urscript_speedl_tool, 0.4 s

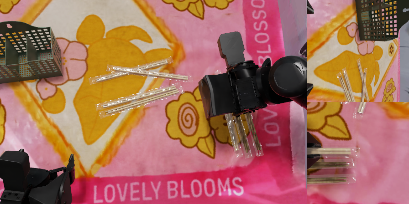R 181 923 285, -3 98 17, 98 0 19, 9. L -235 859 142, 10 61 79, 99 -3 -11, 105. Camera 952, 0 96 29, 100 0 0

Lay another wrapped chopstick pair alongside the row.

speedl(in_tool([-0.002, -0.001, 0.008, 0.01, 0.01, -0.04]), a=5) # right
rq_move(255) # right
speedl(in_tool([0.000, 0.000, 0.000, 0.00, 0.00, 0.00]), a=5) # left
rq_move(0) # left
